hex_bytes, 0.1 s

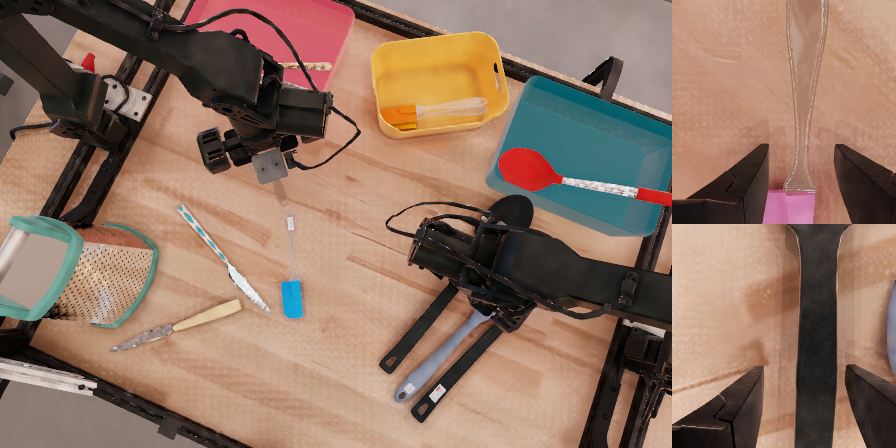R 190 676 27, 1 100 0, 77 0 -64, 37. L -111 678 235, 0 100 0, -94 0 -33, 30. Camera 700, 0 99 17, 100 0 0

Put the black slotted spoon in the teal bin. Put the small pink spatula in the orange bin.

7FF7FD81880680281CFFF8007FD818803800809FFF
